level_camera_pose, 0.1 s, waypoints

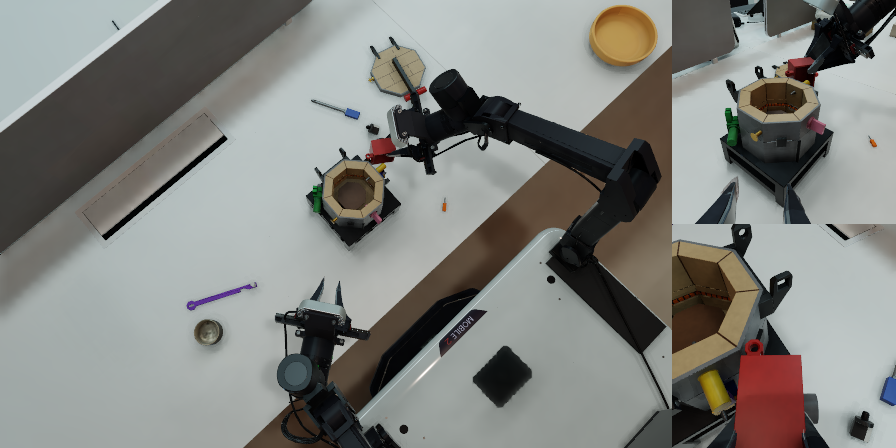R 96 1042 396, -77 63 -11, -16 -2 99, 33. L -30 975 96, 19 21 96, 98 1 -19, 27. Camera 1200, -2 98 22, 100 2 0
R524761349423563489484498599033 L493744274519521596598501481027

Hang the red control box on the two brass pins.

R524763349424563488484499599022 L493744274518520596598502481028
